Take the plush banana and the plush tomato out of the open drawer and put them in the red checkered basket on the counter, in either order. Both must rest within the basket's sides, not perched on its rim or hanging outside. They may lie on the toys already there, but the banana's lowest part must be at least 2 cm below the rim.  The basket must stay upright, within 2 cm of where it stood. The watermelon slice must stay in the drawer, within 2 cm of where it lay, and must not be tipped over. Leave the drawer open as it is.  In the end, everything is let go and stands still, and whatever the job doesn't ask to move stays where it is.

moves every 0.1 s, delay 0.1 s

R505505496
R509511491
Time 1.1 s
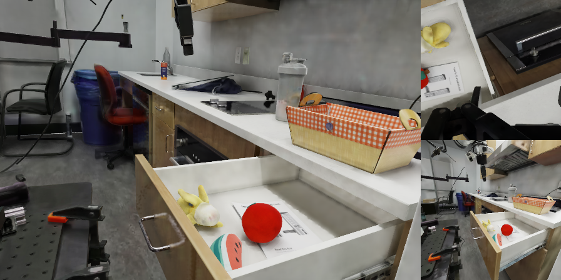C516 R485499427513595527484475596088e385407338

R522526479498501501500
R533540467496502502500
R543553457494504503500
R549560452492504504500
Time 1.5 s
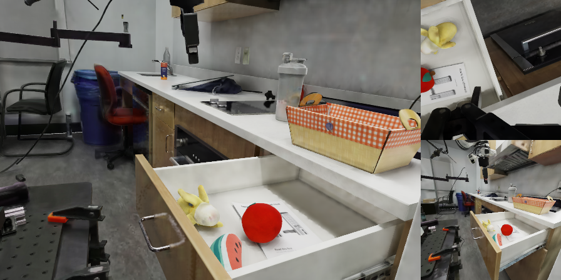C516 R489505421511596525487476596088e389406340

R550563452491504504500
R550564453491504505500
R551563455490504505500
R553562457490505505500
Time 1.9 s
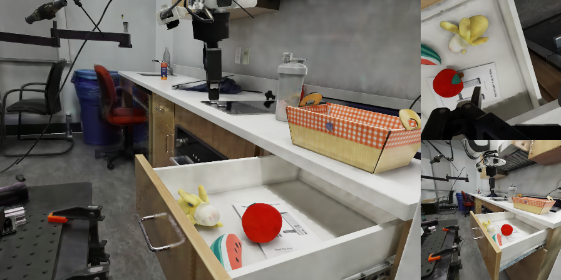C516 R502523406507598516495484599088e404405346

R554563458490505504500
R554564458491506504500
R551563461491506504500
R549562463492506504500
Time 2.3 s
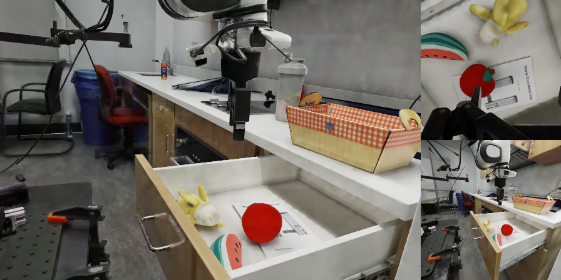C516 R515541391503600507500493600088e423408350

R543555470494504503500
R537548475496503501500
R527536484
R519525490
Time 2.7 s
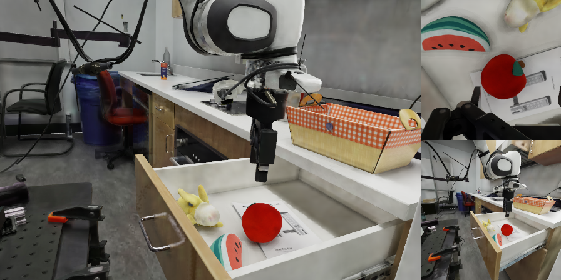C516 R525558381499600502505499600088e440415353

R512513495
R509505497
R506501497
R505499497
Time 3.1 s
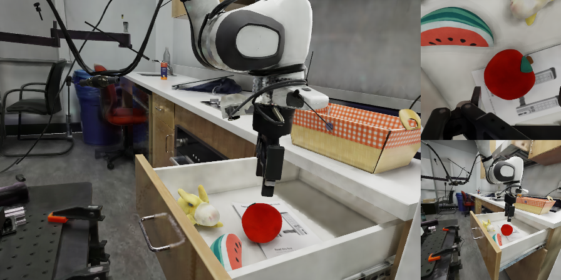C516 R528563380499600501506499600088e446419353

R504499496
R504500496
R503500497
R502500498
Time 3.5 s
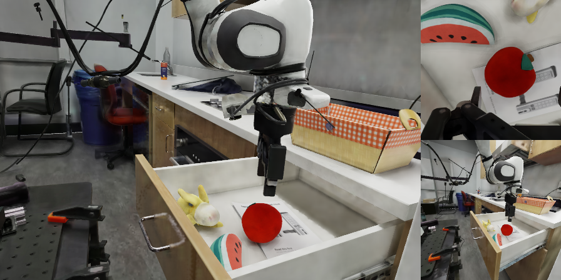C516 R529562380499600501505499600088e446419353

hold
hold
hold
hold
R500509500
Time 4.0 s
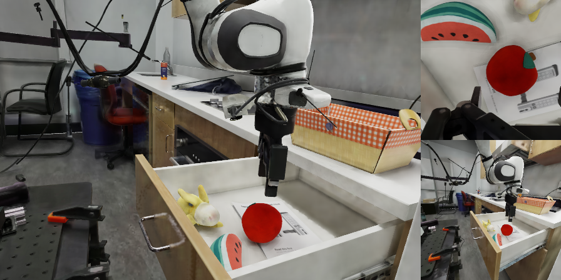C516 R529562379500600500505500600088e446419353

R500517500
R500531500
R500540499
R501536499
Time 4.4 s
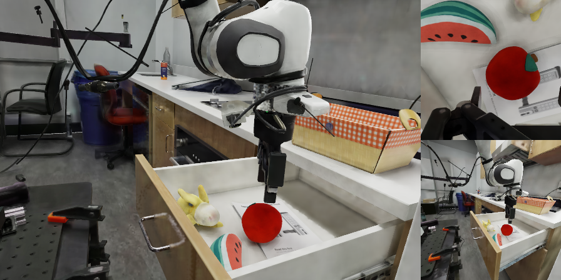C516 R529567379500600500505500600088e449421354

R502535500
R503529501
R503525501
R502519501
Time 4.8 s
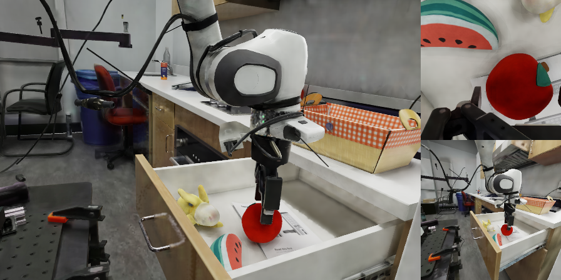C516 R529577379500600501505499600088e455426355

R502516501
R502513501
R501511501
R501511501
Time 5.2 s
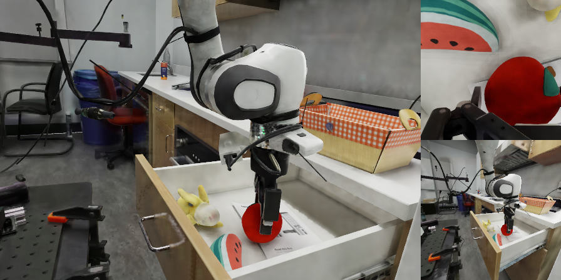C516 R529582379500600501505499600088e458429356

R501507501
R501507501
R501507501
R500509500
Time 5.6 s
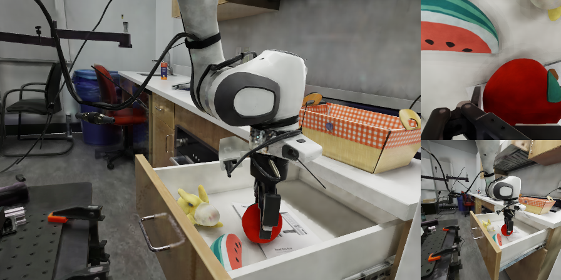C516 R529585379500600501505499600088e460431357

R500507500
R500505500
R500502501
hold
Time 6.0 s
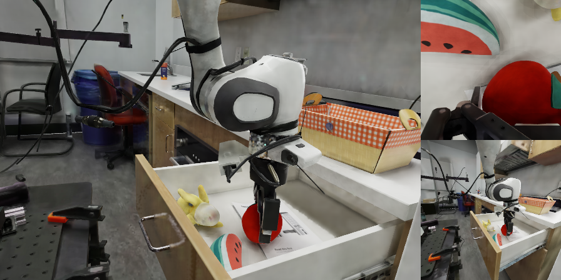C516 R529587379500600501505499600088e461432357

hold
hold
hold
hold
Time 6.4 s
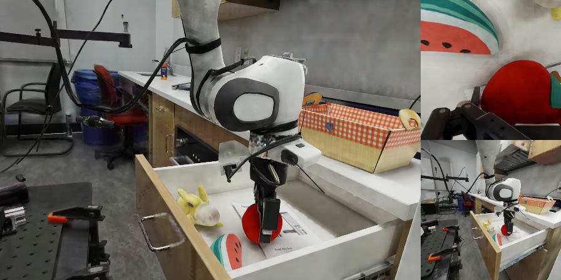C516 R529587379500600500505500600088e461432357

hold
hold
R500500499500500500460
R500500499500500500460
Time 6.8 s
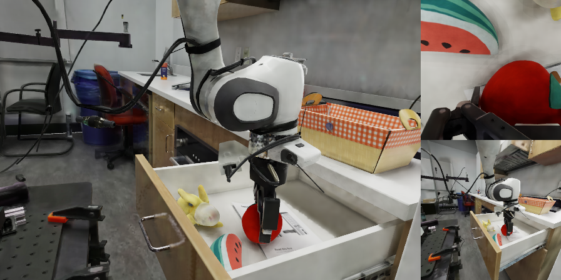C516 R529587379500600500505500600087e461432358

R500500500500500500460
R499500500500500501460
R499500500500500501460
R499500500500500501460
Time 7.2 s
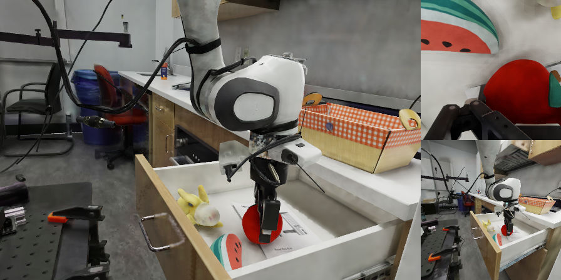C516 R530587379500600500505500600076e461432358

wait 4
R499492500
R499485500
R500467501
R501450501
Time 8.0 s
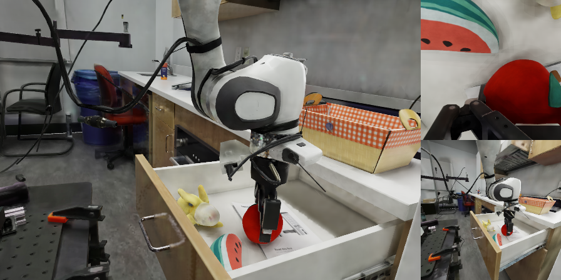C516 R530586379499600500505500600076e460431357

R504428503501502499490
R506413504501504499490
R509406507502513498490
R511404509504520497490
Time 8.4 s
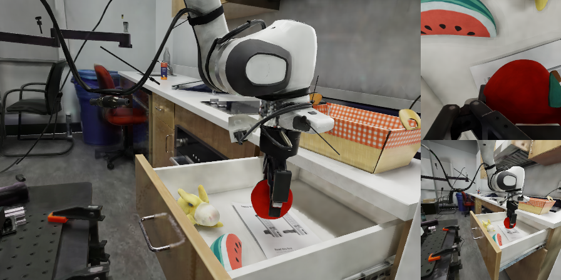C516 R534569379500600499507501600076e452424355

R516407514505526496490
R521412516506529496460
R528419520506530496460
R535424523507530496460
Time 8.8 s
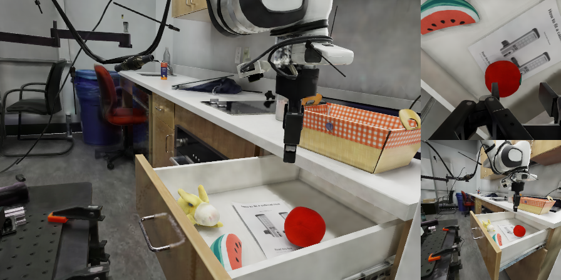C516 R541542382505600501531497595048e440415353

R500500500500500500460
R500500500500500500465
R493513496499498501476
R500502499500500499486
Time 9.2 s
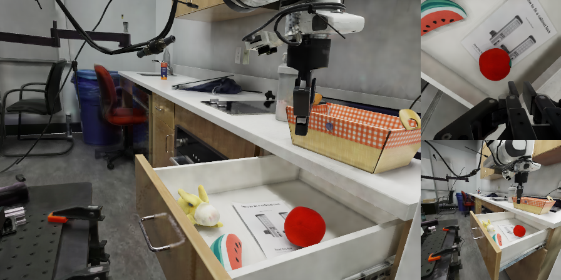C516 R544533384506600502542495591009e438414352

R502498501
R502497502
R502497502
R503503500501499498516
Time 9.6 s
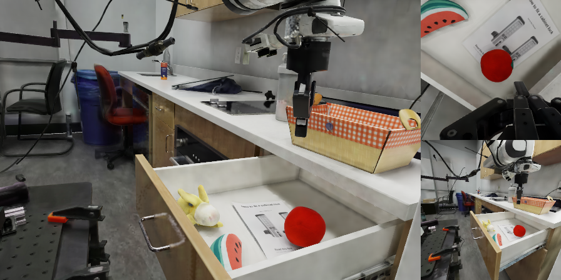C516 R544534384506600502542496591000e438414352

R505510498501498498516
R508524493501492498540
R510538489500487498540
R509542488500485498540
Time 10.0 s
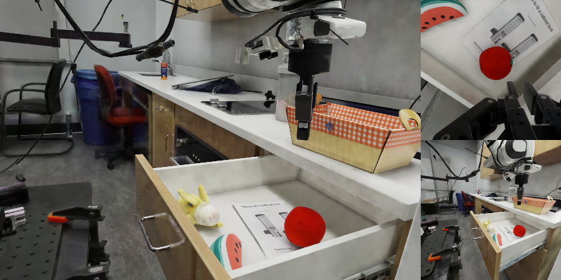C516 R546536383508600502539495592020e440415353

R510546487500484499540
R509543488500483499540
R509538490501484498540
R508530493501487498536
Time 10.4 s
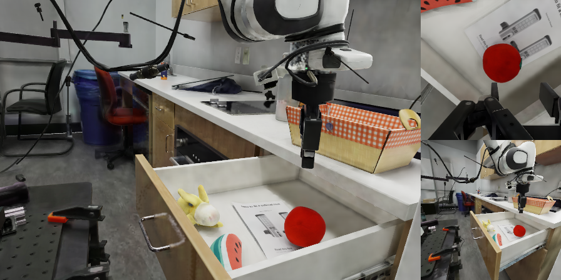C516 R548548379508600502526496597057e446419354

R506524496502489499526
R504520499502491499516
R504517500502493499507
R504515501502494499500
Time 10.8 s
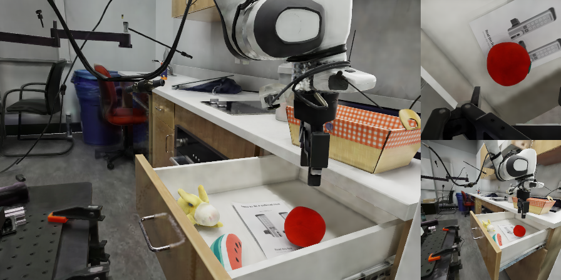C516 R549555377509600502517497599088e450422354

R503514501502495499500
R503512501502495499500
R504512501502496499500
R504512501502497500500
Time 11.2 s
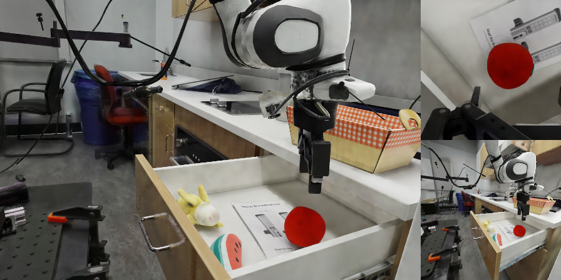C516 R550558377509600502513497599088e452423354

R503511502502497500500
R504508502502498500500
R504506502502498499500
R504504502502498499500
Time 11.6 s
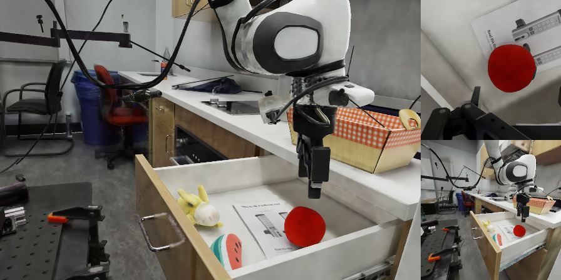C516 R550560377509600502512497599088e453424354

R504503502
R503503502
R503503502
R503503502
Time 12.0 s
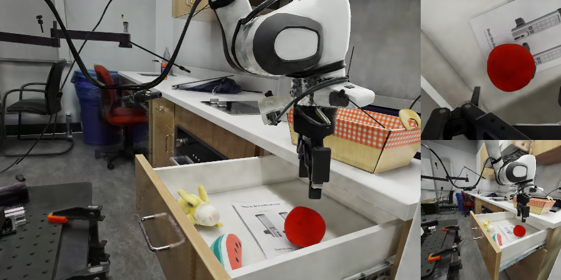C516 R550561377509600502512496599088e454424354

R502502501
R501501501
hold
hold
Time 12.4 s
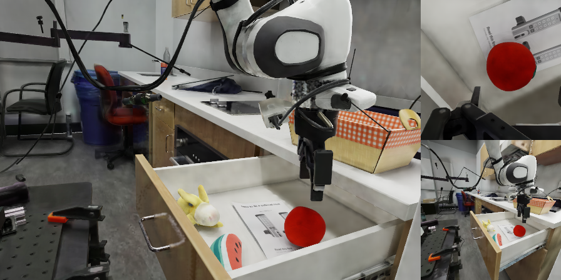C516 R551561377510599503510496599088e454425353

hold
hold
hold
hold
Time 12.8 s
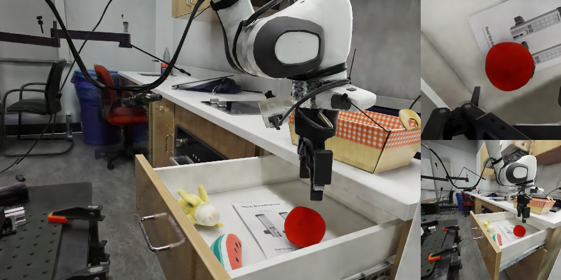C516 R551561377510599504511495599088e455425353

R500508500
R500517501
R501531501500500501500
R502542502
R503538502
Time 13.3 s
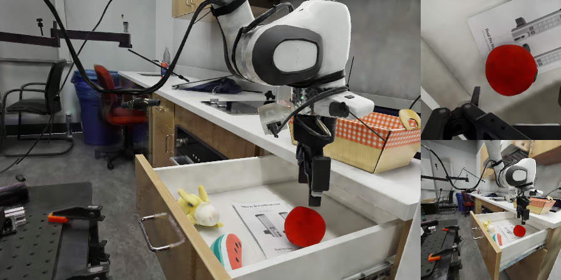C516 R550566377509599504511495599088e457427354

R505536503
R506531503
R506527503
R505520503
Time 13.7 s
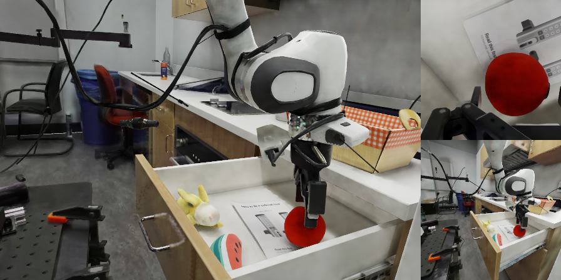C516 R551577377508600504511495599088e462433355

R504517503
R504514502
R503513502
R503512502
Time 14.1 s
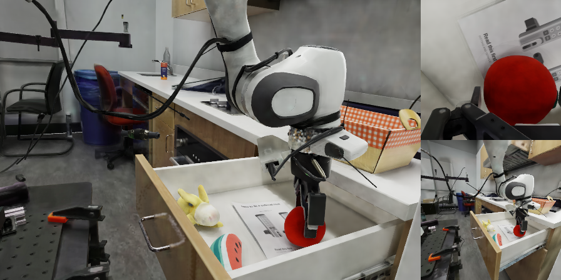C516 R551582378508600504511495599088e465437355

R502509502
R502508502
R502509502
R502510502
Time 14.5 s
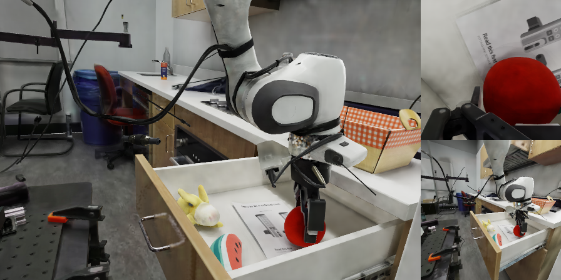C516 R552584378508600504511495599088e466439356

R501508502
R501506501
R501503501
hold
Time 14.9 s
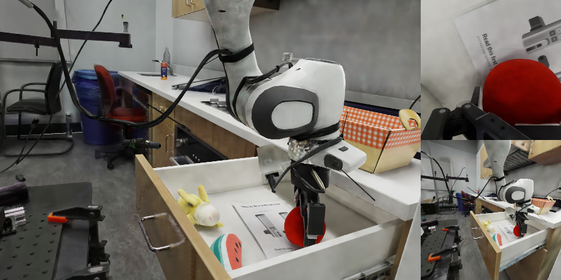C516 R552586378508600504511495599088e467440356

hold
hold
hold
hold
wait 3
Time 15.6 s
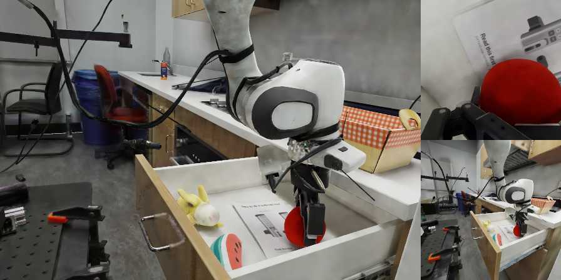C516 R552587378509600504511495599088e468440356

hold
hold
R500500499499500501460
R500500499499500501460
R500500500499500501460
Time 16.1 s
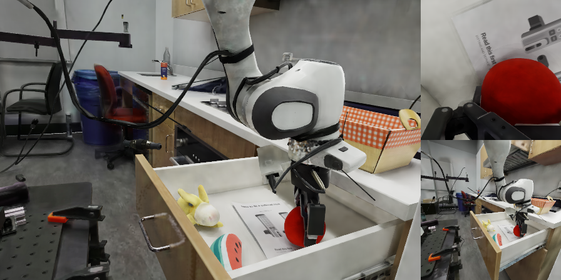C516 R553587378509600504511495599080e468440356

R499500500500501501460
R498501500500501501460
R498501499500501501460
R498500499500500501460
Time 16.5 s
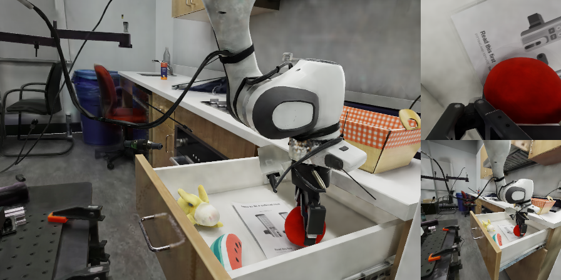C516 R553587378509600504511495599069e468440357

R498500499
R498500500
hold
hold
